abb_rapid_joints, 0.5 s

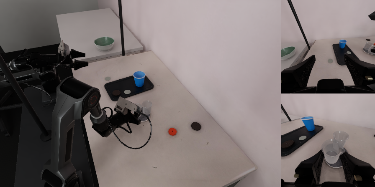R joints 37 115 -30 11 -58 -6, 348 -61 42, 82 44 -37, 49 -87 3, 44. L joints -2 -1 1 5 17 -7, 184 294 165, 97 0 -26, 0 -100 0, 94. Camera 142 -600 702, 29 67 -69, 92 -39 0
T_ROB_R: MoveAbsJ [37.5,115.4,-29.9,10.9,-58.5,-5.8], vmax, fine, tool0;
T_ROB_R: g_MoveTo 44.2;
T_ROB_L: MoveAbsJ [-1.9,-0.6,1.3,4.5,17.3,-6.5], vmax, fine, tool0;
T_ROB_L: g_MoveTo 93.8;

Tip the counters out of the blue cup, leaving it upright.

T_ROB_R: MoveAbsJ [37.3,115.2,-29.5,10.4,-61.3,-5.7], vmax, fine, tool0;
T_ROB_R: g_MoveTo 61.7;
